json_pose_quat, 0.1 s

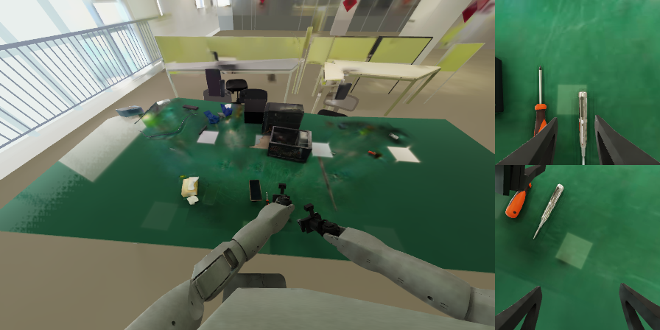R 427 -268 131, 54 19 -82, 34 -94 0, 76. L 570 -143 106, 58 -6 -81, -10 -99 0, 37. Base. Camera 159 60 959, 63 0 -78, 1 -100 0
{"right": {"position": [0.427, -0.268, 0.131], "rotation": [0.052, -0.940, -0.163, -0.296], "gripper": 0.076}, "left": {"position": [0.570, -0.143, 0.106], "rotation": [0.015, 0.950, -0.050, 0.307], "gripper": 0.037}, "base": [0.000, 0.000, 0.000]}

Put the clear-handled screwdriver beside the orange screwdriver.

{"right": {"gripper": 0.077}, "left": {"position": [0.563, -0.129, 0.125], "rotation": [0.018, 0.950, -0.049, 0.309], "gripper": 0.038}}
